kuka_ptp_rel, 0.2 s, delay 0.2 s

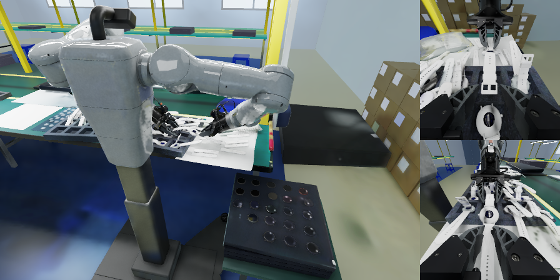R joints -126 -6 86 -105 42 -22 50, 251 -215 56, 7 84 -53, 100 -8 -1, 19. L joints 160 92 -103 -111 -89 -40 3, 263 -80 37, -6 -79 -61, -100 8 0, 41. Camera -600 -436 612, 81 17 -56, 21 -98 0

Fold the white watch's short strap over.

R: GRIP(0.0)
L: PTP_REL {A1 0.32, A2 -0.52, A3 0.21, A4 0.26, A5 0.46, A6 -0.42, A7 -0.40}
L: GRIP(40.4)
